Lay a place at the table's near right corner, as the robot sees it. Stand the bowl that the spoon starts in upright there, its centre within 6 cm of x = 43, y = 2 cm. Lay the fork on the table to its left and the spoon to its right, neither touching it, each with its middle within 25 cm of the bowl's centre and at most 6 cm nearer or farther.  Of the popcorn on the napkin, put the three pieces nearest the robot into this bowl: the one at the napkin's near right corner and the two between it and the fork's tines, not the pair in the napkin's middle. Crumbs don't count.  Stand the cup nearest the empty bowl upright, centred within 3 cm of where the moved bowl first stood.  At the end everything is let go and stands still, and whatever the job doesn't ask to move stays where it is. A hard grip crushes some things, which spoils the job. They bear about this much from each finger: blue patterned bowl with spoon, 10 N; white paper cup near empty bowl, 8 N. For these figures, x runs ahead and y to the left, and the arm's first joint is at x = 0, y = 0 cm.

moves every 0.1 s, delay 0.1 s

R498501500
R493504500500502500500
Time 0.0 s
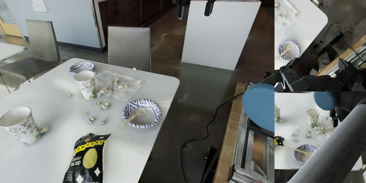C538 R539532384501600500597499525085

R486510501500504500500
R478516500500507500500
R471522498500508500500
R464527494500510500500
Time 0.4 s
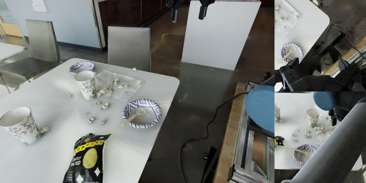C538 R533535385501600500598499519085

R459533490499511500500
R456538485499513500500
R453542480499514500500
R452546473500515499500
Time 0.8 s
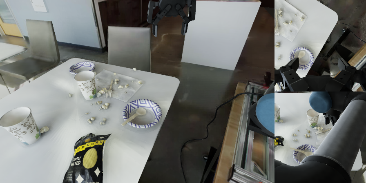C538 R518546381500600500600500504085

R453549467500515499500
R456551460500515499500
R459552456499515500500
R463552451499515500500
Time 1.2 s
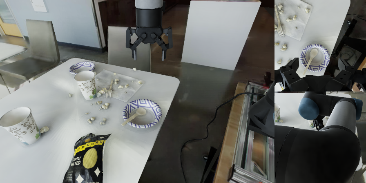C538 R501563370500600501599500485085

R469551449499514500500
R475549449500513499500
R481547450500512499500
R486543453500511499500
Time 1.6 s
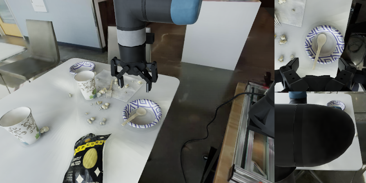C538 R489580352499600500595501468085

R491537458499510499500
R495530465499508499500
R498523473499506499500
R500515483500503499500
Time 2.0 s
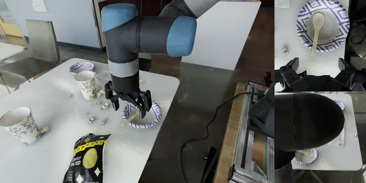C538 R485592338499600500590500457085

R502509492
R503504497
R503503499
R502502499
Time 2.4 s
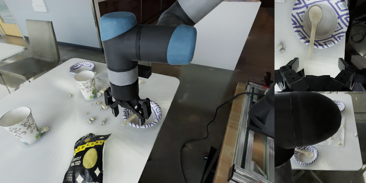C538 R485594335500600500589500455085

R502502499
R502502499
R502502499
R502501499
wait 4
R501506502
R502511504
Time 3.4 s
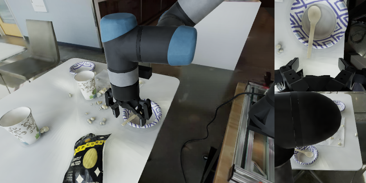C538 R485595335500600500589500455085

R503516506
R503515506
R502512505
R501512504
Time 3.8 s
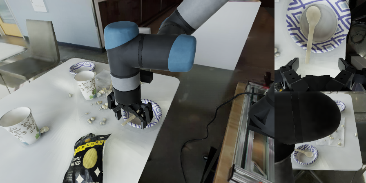C538 R486600336500600500589500455085

R500514502
R500517502
R500517501
R500517501
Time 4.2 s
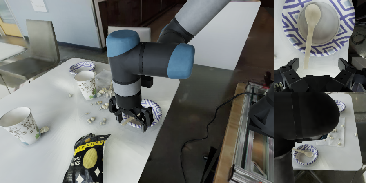C538 R486605337500600500589500455085

R500512501
R502508505
R504505509
R506504513
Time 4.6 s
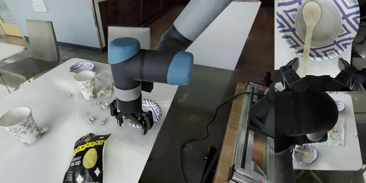C538 R487609337500600500589500455085

R506502515
R507500516
R507499517
R507498516
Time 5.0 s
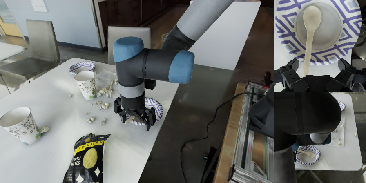C538 R489610342501600500589499455085

R506498516
R505498515
R506498516
R506498516
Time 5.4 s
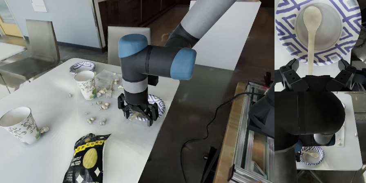C538 R492610347501600500589499455085

R507498517
R506498517
R506498517
R506498516
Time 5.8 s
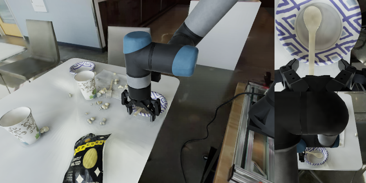C538 R495610353501600500589499455085

R506498515
R506498516
R506498516
R506498517
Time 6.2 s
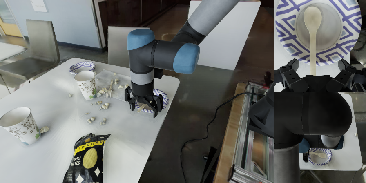C538 R497610358501600500589499455085

R507498517
R507498517
R507498516
R506498515
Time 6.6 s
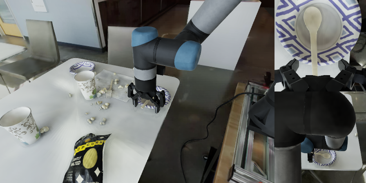C538 R500610363501600499589499455085

R506498516
R506498516
R506498517
R507498517
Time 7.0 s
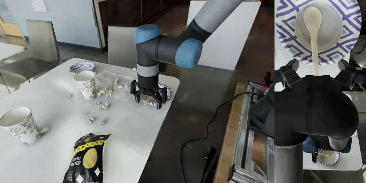C538 R502610368501600499589499455085

R507498517
R507498517
R506498516
R503497509
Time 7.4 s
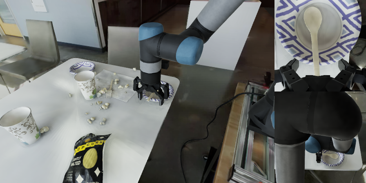C538 R505610373501600499589499455085

R500495502
R498489499499501502500
R498485499498501502500
R497482500497502503500
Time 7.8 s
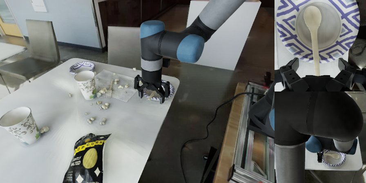C538 R506608374500600499589499455085

R497482499497501503500
R497482500497501503500
R495483503494502504500
R492484508492504505500
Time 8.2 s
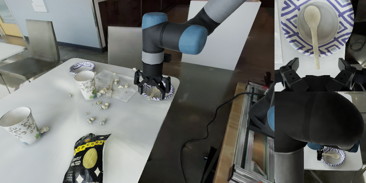C538 R505603373497600494588500453085

R490484510490505507500
R492488508493503505500
R493488508493503506500
R492488509492503506500
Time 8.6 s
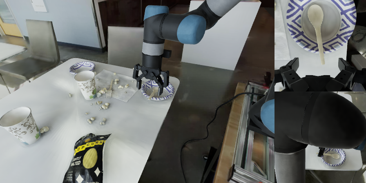C538 R503598375491598483586499449085

R491485510490504507500
R493489508493503505500
R496493505497501503500
R498497503
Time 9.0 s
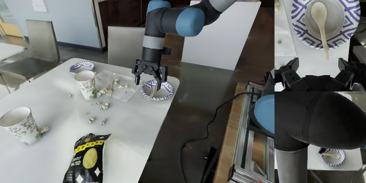C538 R501595377484595474584499446085

R499498502
R499498502
R499498502
R499498502
R499499501
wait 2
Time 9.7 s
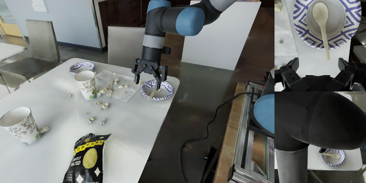C538 R500594378483595474584500446085

hold
R504502497500495500460
R508505493500490500460
R507505493500490500460
R508506492500490499460
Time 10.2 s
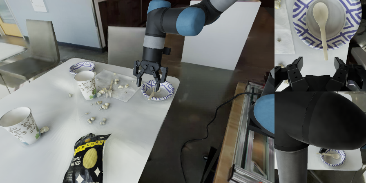C538 R502595377485595473588501452060

R509507490500489499476
R509506491500490499486
R504510493499495500500
R500513495
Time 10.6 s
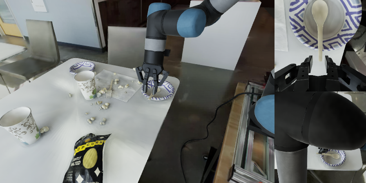C538 R504597374488595472593501463028

R499518493
R500513495
R501509495
R501506497
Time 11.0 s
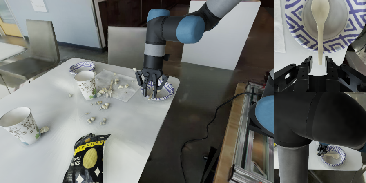C538 R503601373488595471593501463028

R501505497
R501504497
R502503497
R502503497
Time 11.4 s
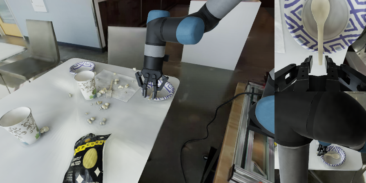C538 R503602373488595471593501463028

R502503498500500499472
R501502498500500499472
R501502499500500499473
R501501499500500500489
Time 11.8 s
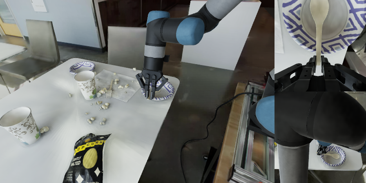C538 R503602373488595471593500463010

R500501500500500500491
R500500500500500500491
R500495500500500500491
R501490500
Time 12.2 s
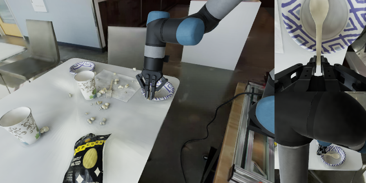C538 R503602372488595471593500463009

R500485500
R500483501
R499482501
R499481501
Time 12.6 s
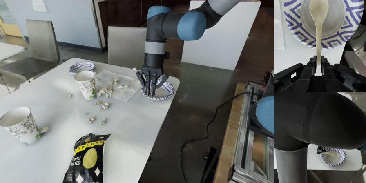C538 R504598372489595471593500463009

R498481502
R499481502
R499487502
R499493501
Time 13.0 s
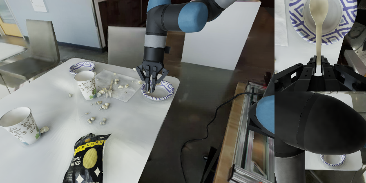C538 R504592372489595471593500463009

R499497502
R499498502
R499498502
R498498501
R499498501
hold
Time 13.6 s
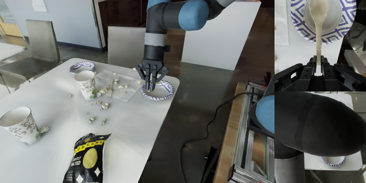C538 R504591372488595471593500463009

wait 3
R500500501
R501501503501498500491
R503502506502495501491
R506503509503492502491
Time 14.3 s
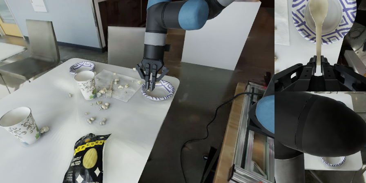C538 R504591373488595472594501465009

R508504512503489503491
R510505515504487503491
R512506517505484503491
R514507519506483503491
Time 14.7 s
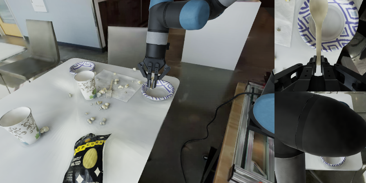C538 R506592378489596475597506478009

R516508520506481503491
R517508521507480503491
R519508521507478503491
R520508521507477502491
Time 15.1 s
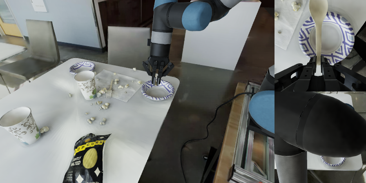C538 R511594386490598481599511503009

R521507522507476502491
R521507522507476501491
R522507522506476501491
R522507521506476500491
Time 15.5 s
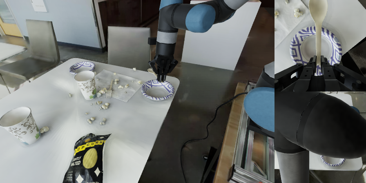C538 R518596394492599487593512534009

R523507520506477500491
R523507518506477499491
R522506517505478499491
R521505515504479498491
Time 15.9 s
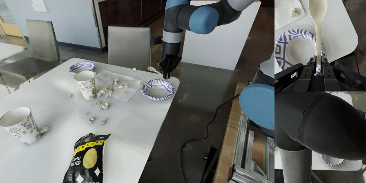C538 R526597402495600493579508560009

R520505514504481498491
R519505512503483498491
R517505510503485498491
R514504508502487498491
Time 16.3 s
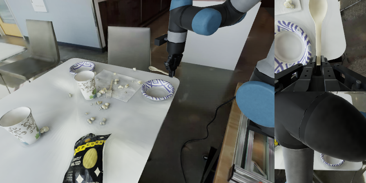C538 R533598408498600498563503578009

R512504506501489498491
R509503504500492499491
R506503501500496499491
R504503499
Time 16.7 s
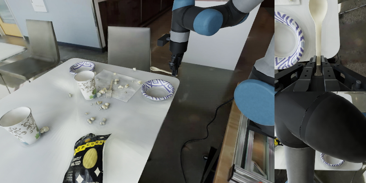C538 R536599410500600500552500585009

R502502499
R501502498
R501502498
R501502498
R501502499
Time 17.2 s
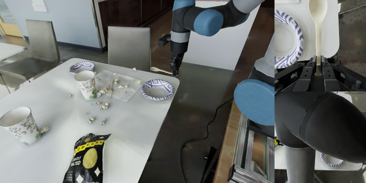C538 R537599410500600500552500585009

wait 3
R500506500
R500512500
R500517500
R500517499
